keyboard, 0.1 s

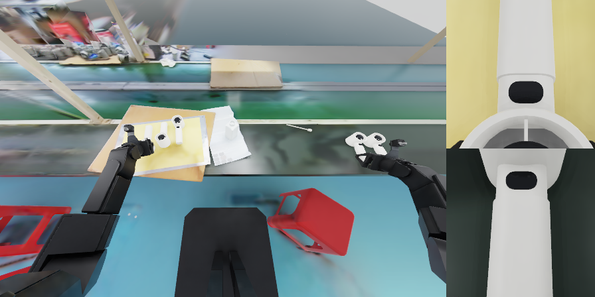R 687 535 262, 13 71 70, 98 -1 -17, 65. L -375 524 319, -14 71 69, 98 0 19, 58. Base. Camera 571, 1 87 50, 100 -1 0

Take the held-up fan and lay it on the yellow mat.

L> d1 z15
